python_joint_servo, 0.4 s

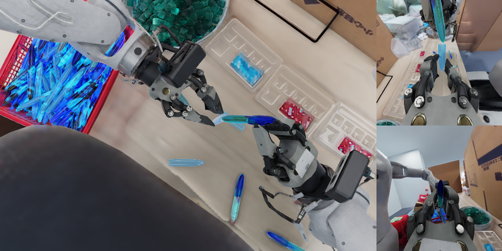R joints -18 -45 -20 -90 -39 -37 -73, 349 -32 340, 6 82 58, 98 6 -20, 14. L joints 5 -37 28 -98 42 -29 36, 335 40 233, 0 -99 -17, -100 0 1, 13. Camera 193 -13 972, 14 10 -98, 60 -80 0
right.servo_j([-0.315, -0.780, -0.354, -1.566, -0.678, -0.648, -1.268])
right.gripper.move(0.014)
left.servo_j([0.082, -0.649, 0.493, -1.713, 0.736, -0.497, 0.621])
left.gripper.move(0.013)

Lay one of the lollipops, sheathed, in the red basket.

right.servo_j([-0.315, -0.780, -0.354, -1.566, -0.678, -0.648, -1.267])
right.gripper.move(0.000)
left.servo_j([0.026, -0.607, 0.500, -1.780, 0.665, -0.535, 0.519])
left.gripper.move(0.000)
